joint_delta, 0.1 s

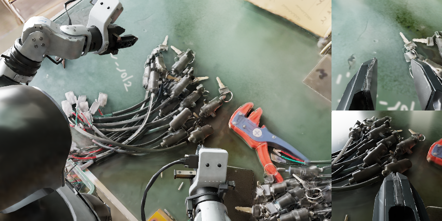R joints -12 -48 8 -38 56 40 6, 281 -70 68, 65 67 -36, 69 -72 -9, 0. L joints -34 52 13 -10 -86 70 42, 368 231 77, 81 -3 -59, 4 -99 11, 37. Camera 49 -199 758, 32 31 -90, 70 -72 0

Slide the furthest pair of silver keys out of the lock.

L384451402589513513564507
